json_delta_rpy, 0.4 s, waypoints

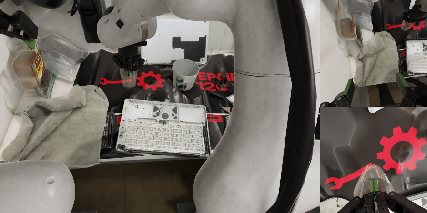R 590 14 61, 1 0 -100, -32 -95 0, 3. L 345 269 371, 43 -1 -90, -2 -100 0, 87. Camera -125 -5 694, 64 -11 -76, -10 -99 6

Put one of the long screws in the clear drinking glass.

{"right": {"position": {"x": 0.7, "y": -0.2, "z": -5.6}, "rotation": {"roll": 0.1, "pitch": 0.2, "yaw": 0.2}, "grip": 0.00}}
